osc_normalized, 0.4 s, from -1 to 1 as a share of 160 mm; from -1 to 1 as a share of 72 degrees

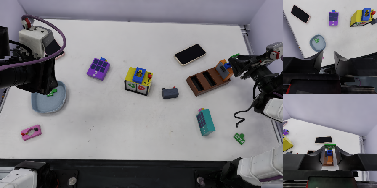R 423 -372 155, 91 41 1, 41 -91 0, 39. L 264 266 236, 62 -18 -77, -31 -95 -3, 42. Camera -2 8 698, 44 -3 -90, 0 -100 3

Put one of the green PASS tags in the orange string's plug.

[-0.012, 0.010, -0.010, -0.005, -0.017, -0.001, 1.00, 0.000, 0.000, 0.000, 0.000, 0.000, 0.000, 0.11]
